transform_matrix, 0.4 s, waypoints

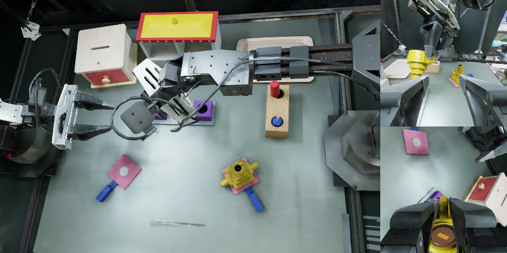R 38 36 218, 4 59 -81, 61 63 49, 12. L 10 134 220, 2 -100 -7, -100 -3 6, 44. Camera -241 -192 854, 33 20 -92, 7 -98 -18
right matrix: -0.794 0.607 0.038 0.038 0.508 0.627 0.591 0.036 0.334 0.489 -0.806 0.218; gripper: 0.012
left matrix: 0.062 -0.998 0.024 0.010 -0.064 -0.028 -0.998 0.134 0.996 0.060 -0.066 0.220; gripper: 0.044

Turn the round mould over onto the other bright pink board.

right matrix: -0.538 0.842 0.028 0.016 0.432 0.248 0.867 0.003 0.724 0.478 -0.498 0.245; gripper: 0.000
left matrix: 0.001 -1.000 -0.001 -0.006 0.008 0.001 -1.000 0.079 1.000 0.001 0.008 0.209
